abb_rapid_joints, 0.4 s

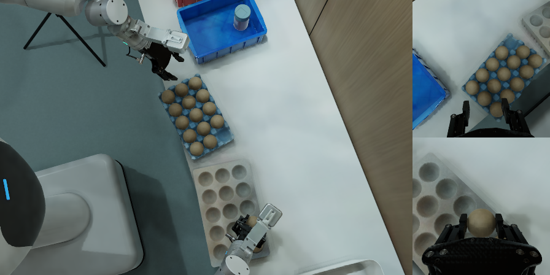R joints 72 43 -88 -68 67 40 17, 599 -202 100, 43 36 -83, 63 -77 0, 39. L joints -66 66 71 -99 -78 53 -4, 515 254 202, 48 -31 -82, -56 -83 -1, 49. Camera 470 -191 1230, 7 22 -97, 96 -29 0
T_ROB_R: MoveAbsJ [71.8,42.9,-88.0,-67.8,67.3,40.2,17.2], vmax, fine, tool0;
T_ROB_R: g_MoveTo 38.9;
T_ROB_L: MoveAbsJ [-66.2,66.2,71.0,-99.0,-78.4,53.4,-4.4], vmax, fine, tool0;
T_ROB_L: g_MoveTo 49.3;

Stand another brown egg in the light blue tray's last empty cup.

T_ROB_R: MoveAbsJ [76.4,34.3,-84.4,-71.0,72.1,49.6,10.6], vmax, fine, tool0;
T_ROB_R: g_MoveTo 34.5;
T_ROB_L: g_MoveTo 50.0;
